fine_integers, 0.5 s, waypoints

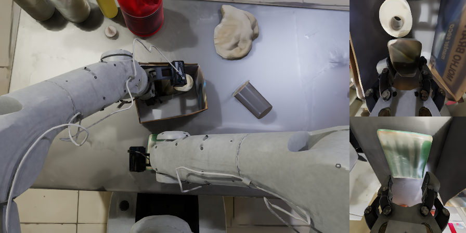R 264 -15 76, 0 -1 -100, 100 6 0, 81. L 452 45 62, 5 -30 -95, -98 -18 0, 58. Camera 299 2 861, 9 -2 -100, 2 -100 2
26381,-1466,7576,21545,22798,-46,8064,45194,4491,6233,22410,-18678,3524,5839

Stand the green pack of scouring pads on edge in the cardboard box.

26364,-1455,7573,21562,22801,-47,11996,45196,4539,6181,22410,-18678,3524,6868
